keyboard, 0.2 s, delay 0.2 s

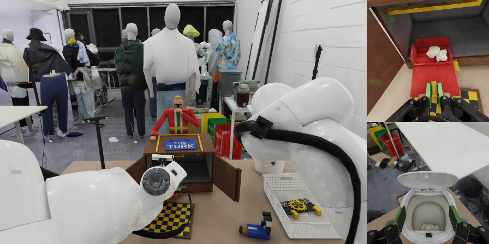R 421 446 1034, 41 57 71, 87 0 -50, 83. L -78 547 759, -2 64 77, 100 0 3, 11. Camera 623, 0 33 94, 100 1 0

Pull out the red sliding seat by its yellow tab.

L> s9 z21
